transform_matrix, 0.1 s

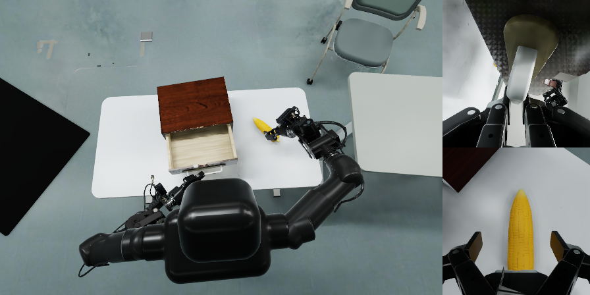R 470 -297 111, 47 38 -80, 64 -77 0, 87. L 252 57 145, 62 -77 -14, 26 3 97, 14. Camera 29 -26 1193, 31 -2 -95, -9 -100 -1
right matrix: 0.615 0.636 0.467 0.470 0.508 -0.772 0.382 -0.297 0.603 0.003 -0.798 0.111; gripper: 0.087
left matrix: 0.744 0.257 0.617 0.252 0.633 0.025 -0.774 0.057 -0.215 0.966 -0.144 0.145; gripper: 0.014

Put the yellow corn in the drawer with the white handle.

right matrix: 0.639 0.628 0.444 0.466 0.513 -0.778 0.363 -0.309 0.574 -0.004 -0.819 0.085
left matrix: 0.744 0.257 0.616 0.253 0.632 0.026 -0.774 0.057 -0.215 0.966 -0.143 0.145; gripper: 0.000
